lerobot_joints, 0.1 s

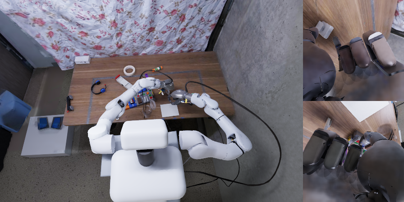R joints -86 -67 14 -123 -14 17 31, 393 -185 159, -9 33 -94, -96 -27 0, 0, tips -37 -152 228, -39 -159 232, -20 -140 138, -1 -142 133, 16 -149 128. L joints 6 4 59 -61 90 -41 -11, 562 -186 72, 46 15 -88, 42 -90 7, 32, tips -85 141 213, -86 188 218, -43 152 124, -25 150 119, -8 162 112. Camera -192 -21 1305, 47 -1 -88, -6 -100 -1
{"right_j1.pos": -86.2, "right_j2.pos": -67.4, "right_j3.pos": 14.2, "right_j4.pos": -122.8, "right_j5.pos": -13.6, "right_j6.pos": 17.4, "right_j7.pos": 30.6, "right_grip.pos": 0, "right_thumb_x.pos": -36.9, "right_thumb_y.pos": -152.0, "right_thumb_z.pos": 228.0, "right_index_x.pos": -38.9, "right_index_y.pos": -159.4, "right_index_z.pos": 232.4, "right_middle_x.pos": -19.6, "right_middle_y.pos": -139.9, "right_middle_z.pos": 137.9, "right_ring_x.pos": -0.9, "right_ring_y.pos": -141.7, "right_ring_z.pos": 133.2, "right_little_x.pos": 16.2, "right_little_y.pos": -149.3, "right_little_z.pos": 128.0, "left_j1.pos": 5.5, "left_j2.pos": 3.8, "left_j3.pos": 59.3, "left_j4.pos": -61.1, "left_j5.pos": 90.3, "left_j6.pos": -40.6, "left_j7.pos": -11.4, "left_grip.pos": 34, "left_thumb_x.pos": -85.3, "left_thumb_y.pos": 141.4, "left_thumb_z.pos": 213.1, "left_index_x.pos": -85.7, "left_index_y.pos": 187.7, "left_index_z.pos": 218.2, "left_middle_x.pos": -42.8, "left_middle_y.pos": 152.1, "left_middle_z.pos": 124.2, "left_ring_x.pos": -25.1, "left_ring_y.pos": 150.2, "left_ring_z.pos": 118.7, "left_little_x.pos": -8.5, "left_little_y.pos": 161.7, "left_little_z.pos": 111.5}

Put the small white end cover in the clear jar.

{"right_j1.pos": -86.0, "right_j2.pos": -67.0, "right_j3.pos": 14.2, "right_j4.pos": -122.7, "right_j5.pos": -13.7, "right_j6.pos": 17.5, "right_j7.pos": 30.9, "right_grip.pos": 0, "right_thumb_x.pos": -36.9, "right_thumb_y.pos": -152.0, "right_thumb_z.pos": 228.0, "right_index_x.pos": -38.9, "right_index_y.pos": -159.4, "right_index_z.pos": 232.4, "right_middle_x.pos": -19.6, "right_middle_y.pos": -139.9, "right_middle_z.pos": 137.9, "right_ring_x.pos": -0.9, "right_ring_y.pos": -141.7, "right_ring_z.pos": 133.1, "right_little_x.pos": 16.2, "right_little_y.pos": -149.3, "right_little_z.pos": 128.0, "left_j1.pos": 3.8, "left_j2.pos": 1.7, "left_j3.pos": 60.6, "left_j4.pos": -57.3, "left_j5.pos": 91.6, "left_j6.pos": -40.9, "left_j7.pos": -8.9, "left_grip.pos": 33, "left_thumb_x.pos": -85.3, "left_thumb_y.pos": 141.3, "left_thumb_z.pos": 213.1, "left_index_x.pos": -85.7, "left_index_y.pos": 187.7, "left_index_z.pos": 218.2, "left_middle_x.pos": -42.8, "left_middle_y.pos": 152.1, "left_middle_z.pos": 124.2, "left_ring_x.pos": -25.1, "left_ring_y.pos": 150.2, "left_ring_z.pos": 118.7, "left_little_x.pos": -8.5, "left_little_y.pos": 161.8, "left_little_z.pos": 111.5}
